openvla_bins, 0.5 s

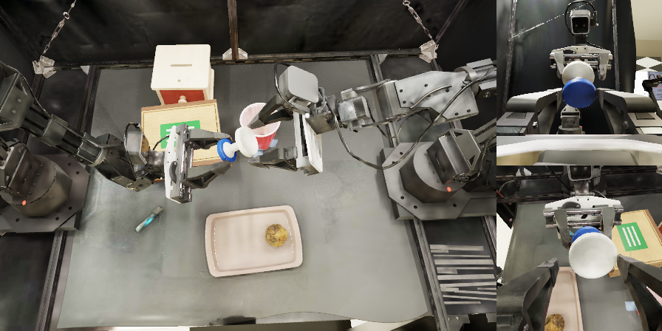R 11 -38 571, -86 23 45, -1 -90 43, 62. L -40 -25 607, 86 -23 -46, 0 90 -44, 44. Camera 818, -1 -43 -90

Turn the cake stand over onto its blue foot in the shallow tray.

128 127 128 128 126 128 160 128 129 128 128 128 129 116
